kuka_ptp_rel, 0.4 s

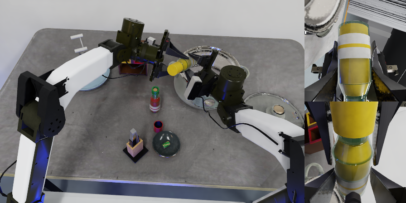R joints 15 87 46 39 -18 -69, 438 -127 235, 82 57 -9, 28 -25 93, 44. L joints -29 127 113 -15 63 -80, 411 -107 248, -12 -97 -22, 28 -24 93, 42. Camera -78 -30 726, 58 2 -81, 5 -100 1

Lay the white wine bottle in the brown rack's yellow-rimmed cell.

R: PTP_REL {A1 -0.38, A2 -0.08, A3 0.15, A4 -0.02, A5 -0.32, A6 0.01}
R: GRIP(63.9)
L: PTP_REL {A1 -0.04, A2 0.10, A3 0.00, A4 0.00, A5 -0.14, A6 -0.04}
L: GRIP(0.0)
